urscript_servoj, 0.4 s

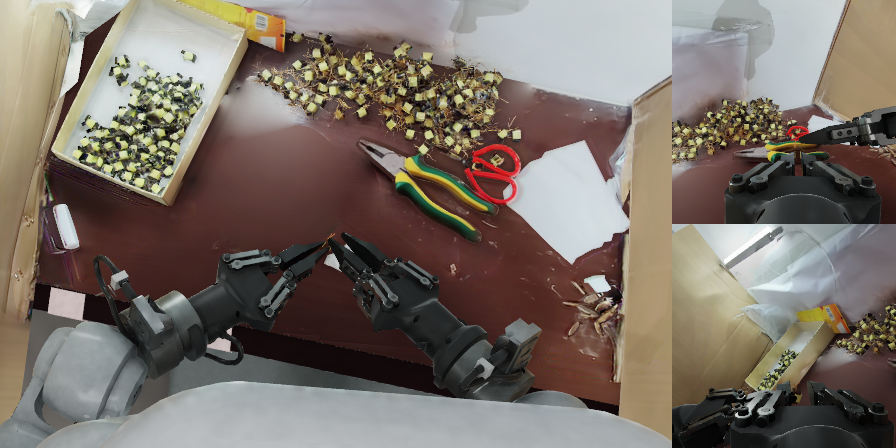R joints 69 -70 -155 125 35 -16 -24, 276 -16 154, 64 71 -30, 45 -66 -60, 21. L joints 102 -70 -22 -124 -3 14 31, 269 8 143, 57 -73 -38, -73 -66 18, 9. Camera 117 -20 1079, 19 1 -98, 7 -100 0
servoj([1.2071, -1.2279, -2.7081, 2.1812, 0.6113, -0.2845, -0.4163]) # right
rq_move(194) # right
servoj([1.7885, -1.2156, -0.3802, -2.1699, -0.0590, 0.2476, 0.5414]) # left
rq_move(229) # left

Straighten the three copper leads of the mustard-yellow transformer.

servoj([1.2234, -1.2673, -2.6892, 2.1683, 0.6143, -0.3292, -0.4427]) # right
rq_move(197) # right
rq_move(255) # left
